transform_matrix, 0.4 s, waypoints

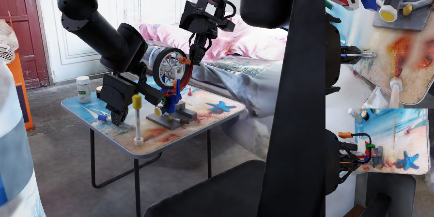R 292 -55 219, 0 36 -93, -100 3 1, 5. L 425 177 22, 27 9 -96, -34 94 0, 12. Camera -349 657 461, 69 -61 -40, -66 -75 0
right matrix: -0.036 -0.999 0.002 0.292 -0.933 0.034 0.359 -0.055 -0.359 0.011 -0.933 0.219; gripper: 0.005
left matrix: -0.900 -0.342 0.269 0.425 -0.329 0.940 0.095 0.177 -0.286 -0.003 -0.958 0.022; gripper: 0.012

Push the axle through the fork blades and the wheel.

right matrix: -0.036 -0.999 0.002 0.291 -0.933 0.034 0.359 -0.055 -0.359 0.011 -0.933 0.219; gripper: 0.000
left matrix: -0.900 -0.341 0.271 0.425 -0.328 0.940 0.095 0.177 -0.287 -0.003 -0.958 0.018; gripper: 0.000
